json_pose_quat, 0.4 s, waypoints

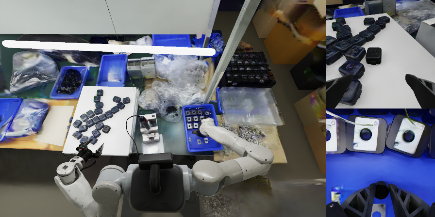R 322 -316 31, 14 0 -99, 0 -100 0, 21. L 256 405 183, 77 -32 -56, -39 -92 -1, 82. Camera -21 -28 1197, 45 -1 -89, -5 -100 -1
{"right": {"position": [0.322, -0.316, 0.031], "rotation": [0.000, -0.998, 0.002, -0.070], "gripper": 0.021}, "left": {"position": [0.256, 0.405, 0.183], "rotation": [0.089, 0.865, -0.175, 0.462], "gripper": 0.082}}

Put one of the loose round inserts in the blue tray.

{"right": {"position": [0.322, -0.316, 0.023], "rotation": [-0.001, -0.998, 0.000, -0.068], "gripper": 0.013}}
